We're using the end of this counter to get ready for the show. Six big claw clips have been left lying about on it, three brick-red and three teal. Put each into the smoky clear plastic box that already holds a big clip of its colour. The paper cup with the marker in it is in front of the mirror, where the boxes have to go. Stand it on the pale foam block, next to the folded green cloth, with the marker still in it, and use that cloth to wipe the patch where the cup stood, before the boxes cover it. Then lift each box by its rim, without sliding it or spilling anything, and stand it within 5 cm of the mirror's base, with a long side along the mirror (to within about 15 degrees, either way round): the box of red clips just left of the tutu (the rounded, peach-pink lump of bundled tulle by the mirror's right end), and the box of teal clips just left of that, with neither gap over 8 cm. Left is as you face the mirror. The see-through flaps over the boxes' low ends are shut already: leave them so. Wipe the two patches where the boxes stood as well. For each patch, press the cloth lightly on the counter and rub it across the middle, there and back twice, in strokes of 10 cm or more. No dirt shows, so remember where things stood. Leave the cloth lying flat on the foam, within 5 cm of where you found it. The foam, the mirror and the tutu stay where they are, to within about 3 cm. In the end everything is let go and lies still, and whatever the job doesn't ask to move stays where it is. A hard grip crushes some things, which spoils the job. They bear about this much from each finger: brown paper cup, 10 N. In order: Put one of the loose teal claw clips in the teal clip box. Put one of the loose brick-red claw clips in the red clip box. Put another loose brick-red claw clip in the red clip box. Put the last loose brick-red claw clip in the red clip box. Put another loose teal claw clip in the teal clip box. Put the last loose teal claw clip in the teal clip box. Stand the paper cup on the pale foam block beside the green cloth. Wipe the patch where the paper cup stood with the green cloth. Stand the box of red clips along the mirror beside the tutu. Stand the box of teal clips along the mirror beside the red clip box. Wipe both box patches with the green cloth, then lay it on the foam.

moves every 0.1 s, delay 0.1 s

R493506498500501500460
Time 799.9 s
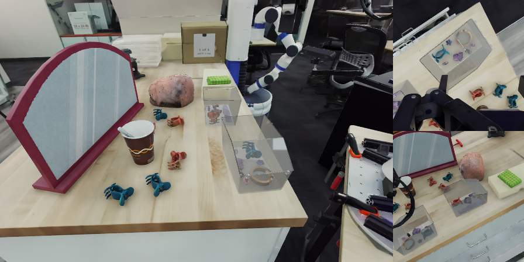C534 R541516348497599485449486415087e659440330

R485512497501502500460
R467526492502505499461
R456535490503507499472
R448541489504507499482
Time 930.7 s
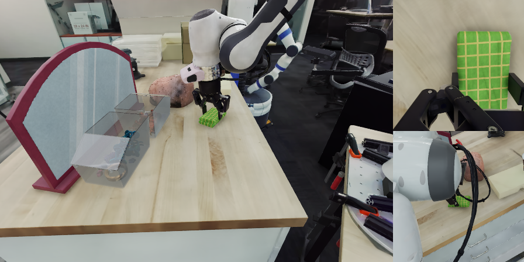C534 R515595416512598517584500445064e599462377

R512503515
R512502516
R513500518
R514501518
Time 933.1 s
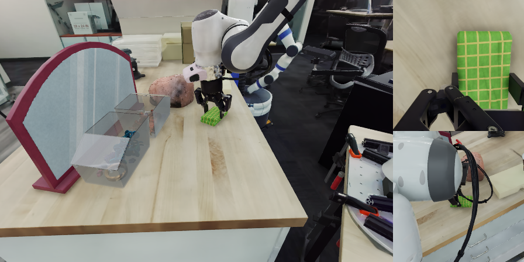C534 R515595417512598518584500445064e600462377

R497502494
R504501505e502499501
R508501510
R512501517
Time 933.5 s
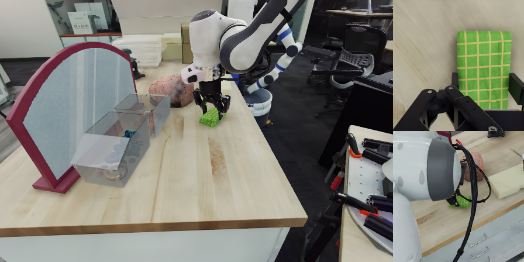C534 R515595417512598517584500445064e600462377

R514501519
R512502517
R512502516
R513503517
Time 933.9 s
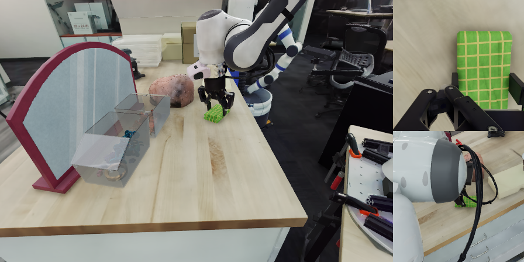C534 R520595424512598517584500445064e602462379

R513501518
R513499518
R512497516
R509497512
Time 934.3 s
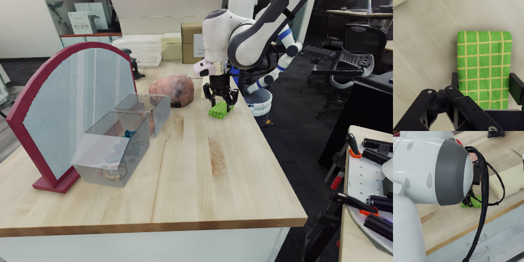C534 R525595431512598517584499445064e604461380

R506498509
R503500505
R503502505
R503503505
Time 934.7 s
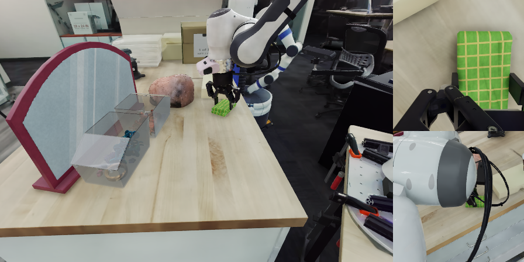C534 R527595434512598517584499445064e605461381

R503502507
R504502507
R504502507
R504502506
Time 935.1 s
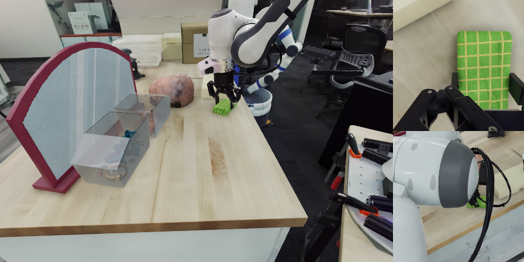C534 R528596436512598517584500445064e605461382

R502502504
R501502501
R500501500
hold
R500500500
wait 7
R500489500
R500479500
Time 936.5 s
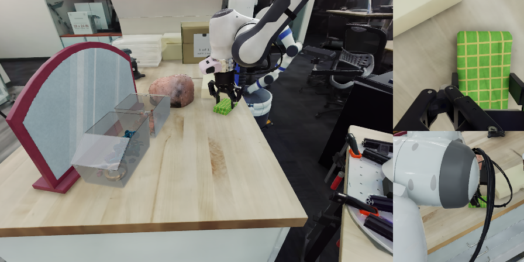C534 R529595437512598517584500445064e606460382

R500457509500506500490
R500445517500511501490
R497446535502518502490
R496456544503524503490
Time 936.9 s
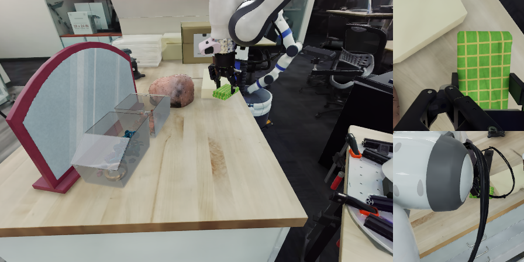C534 R529578444512598518576502435064e609457379

R495474556504529503490
R494482561504532503490
R493497563505533502490
R492504562506533501490
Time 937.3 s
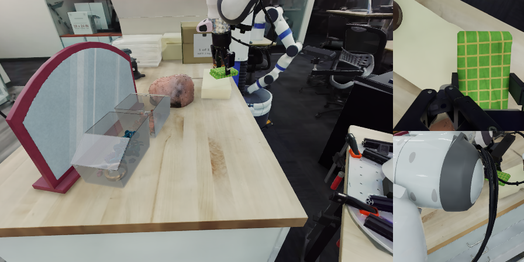C534 R528568467514597518541511409064e607462385

R493517545505524500490
R495523529503515500490
R497523510501507500490
R499519504
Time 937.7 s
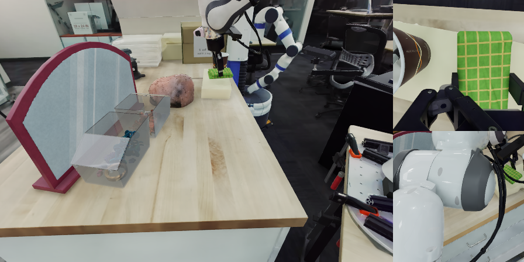C534 R526576484519596519511517402064e599477393

R499512500
R500506501
R500502501
R500502500
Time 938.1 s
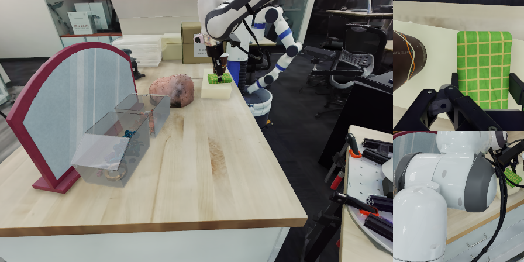C534 R526582484519596518511516402064e597480395

hold
hold
R500497501
R500497501
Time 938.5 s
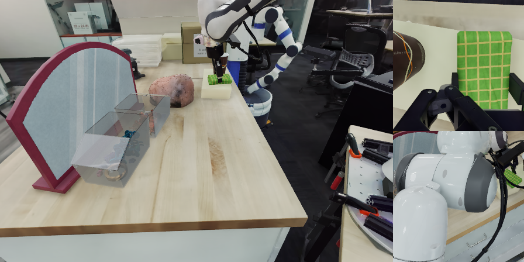C534 R526582484519596518511517402064e597480395

hold
hold
hold
hold
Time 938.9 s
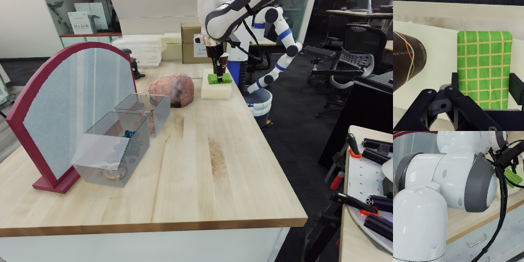C534 R526582484520596519510517402064e597480395

R500500500500500500514
R500499500500500500514
R498491499500500500514
R497483497500500500509
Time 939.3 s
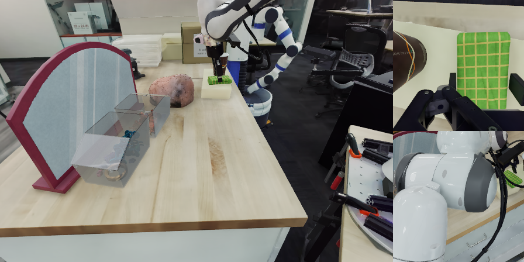C534 R526581484520596519510517402078e597479394

R494467493
R492458490
R491454490
R491458490
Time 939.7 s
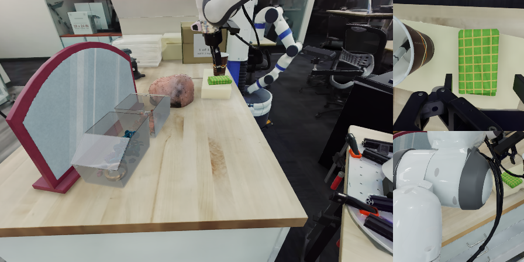C534 R523567482520596519510518402078e598476392

R494472494
R496482496
R498495499
R499500499
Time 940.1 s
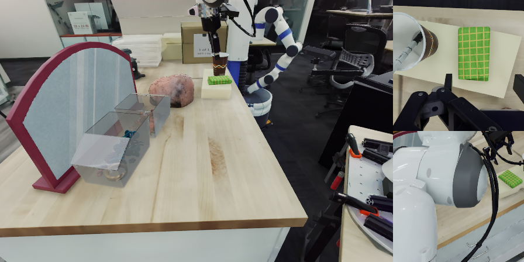C534 R521555479520596519510517402078e598473389

R499502499
hold
hold
hold
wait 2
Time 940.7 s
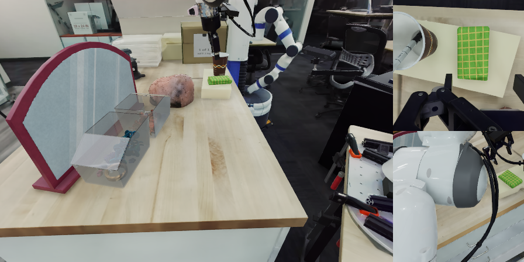C534 R521555479520596519510517402078e598473389

hold
hold
hold
hold
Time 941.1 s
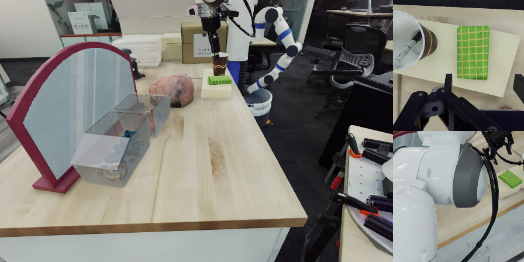C534 R521555479520596519510517402078e598473389

hold
hold
hold
hold
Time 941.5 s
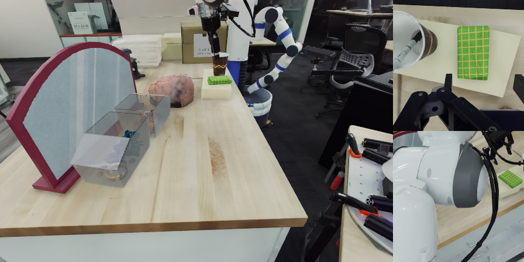C534 R521555479520596519510517402078e598473389

hold
hold
hold
hold
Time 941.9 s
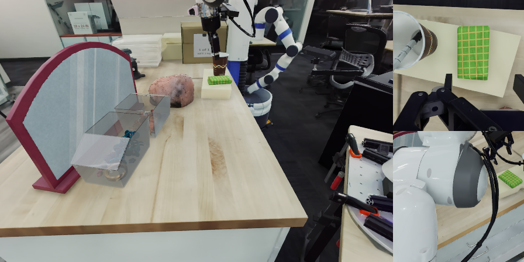C534 R521555479520596519510517402078e598473389

done
